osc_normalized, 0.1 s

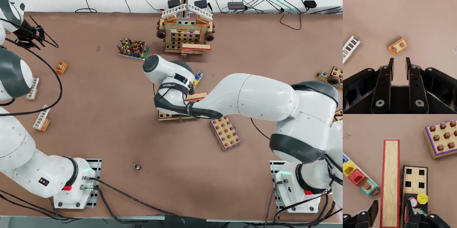R 356 12 112, 5 -37 -93, -99 -15 1, 50. L 583 708 210, 8 1 -100, 64 -77 5, 23. Camera -49 58 1044, 33 1 -95, 1 -100 -1

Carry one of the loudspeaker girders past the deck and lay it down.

[0.001, 0.000, 0.017, 0.000, 0.000, 0.000, -0.13, 0.000, 0.000, 0.000, 0.000, 0.000, 0.000, 0.49]
